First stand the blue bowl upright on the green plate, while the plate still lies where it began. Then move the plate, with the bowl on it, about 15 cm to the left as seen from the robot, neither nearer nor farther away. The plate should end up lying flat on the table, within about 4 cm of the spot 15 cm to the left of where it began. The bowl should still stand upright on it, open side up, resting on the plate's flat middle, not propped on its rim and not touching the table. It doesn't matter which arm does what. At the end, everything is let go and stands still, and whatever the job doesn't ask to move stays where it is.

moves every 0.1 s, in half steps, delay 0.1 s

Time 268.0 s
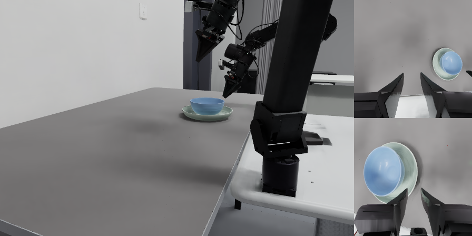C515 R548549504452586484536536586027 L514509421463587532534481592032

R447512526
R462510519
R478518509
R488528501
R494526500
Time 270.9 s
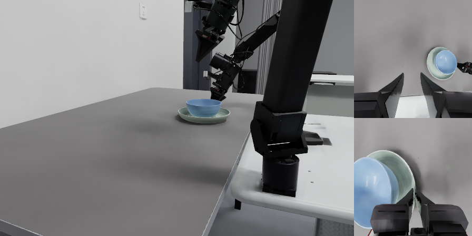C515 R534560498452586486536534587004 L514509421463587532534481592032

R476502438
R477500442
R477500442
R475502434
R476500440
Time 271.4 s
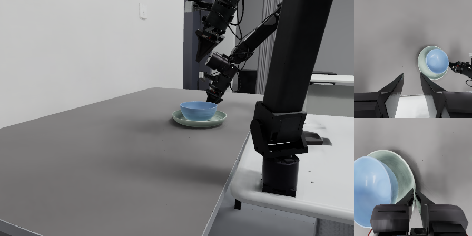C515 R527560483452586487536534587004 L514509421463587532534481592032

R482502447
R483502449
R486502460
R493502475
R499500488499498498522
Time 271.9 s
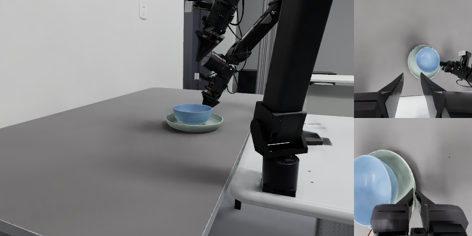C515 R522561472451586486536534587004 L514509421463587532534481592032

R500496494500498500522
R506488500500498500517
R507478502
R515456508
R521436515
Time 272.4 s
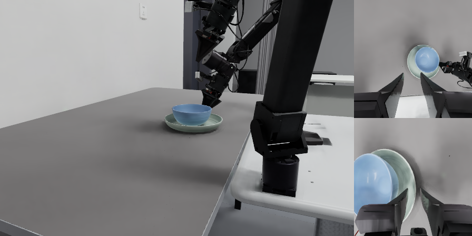C515 R524558472452587486537534587025 L514509421463587532534481592032

R528426525
R536430531
R526460519
R514486504
R503498497
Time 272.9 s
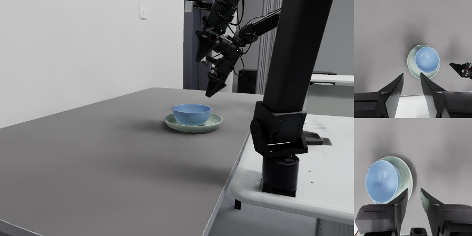C515 R529544477451586487537535586025 L514509421463587532534481592032

R499496498
R499496498
R497496497
R498496499
hold
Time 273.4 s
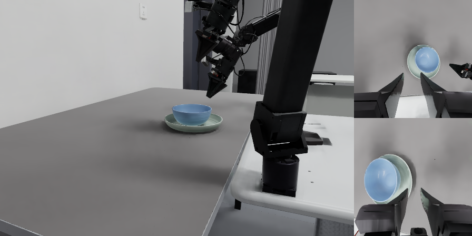C515 R529545477452587486537534587025 L514509421463587532534481592032

hold
hold
hold
hold
hold
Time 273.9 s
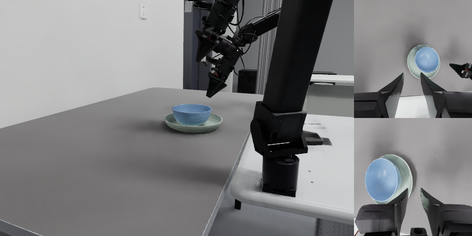C515 R529544477452586486536534587025 L514509421463587532534481592032

hold
hold
hold
hold
hold
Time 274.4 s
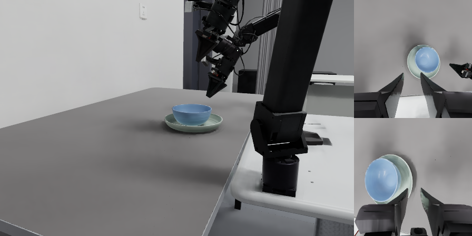C515 R529544477452586486536534587025 L514509421463587532534481592032

hold
hold
hold
hold
hold
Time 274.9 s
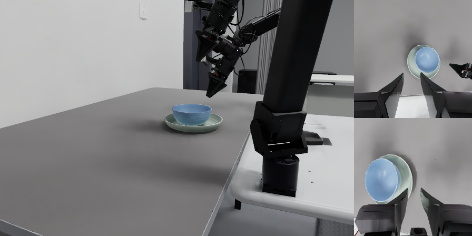C515 R529544477452586486536534587025 L514509421463587532534481592032

done
